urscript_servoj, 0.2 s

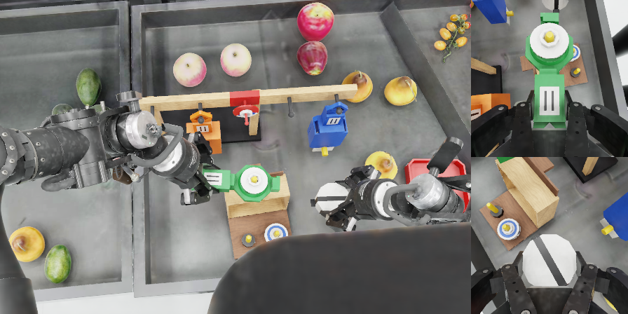R joints 60 -32 -24 84 73 -11 1, 320 -156 143, 22 40 -89, 87 -49 0, 68. L joints -85 18 32 -74 -67 9 30, 345 88 215, -2 -43 -90, -100 5 0, 39. Camera 101 48 1053, 33 0 -94, -1 -100 0
servoj([1.0550, -0.5513, -0.4163, 1.4718, 1.2716, -0.1865, 0.0120]) # right
rq_move(57) # right
servoj([-1.4876, 0.3111, 0.5636, -1.2971, -1.1632, 0.1543, 0.5231]) # left
rq_move(141) # left

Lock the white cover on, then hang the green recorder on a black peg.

servoj([1.1805, -0.5824, -0.4032, 1.5693, 1.2111, -0.2607, -0.0767]) # right
rq_move(90) # right
rq_move(255) # left
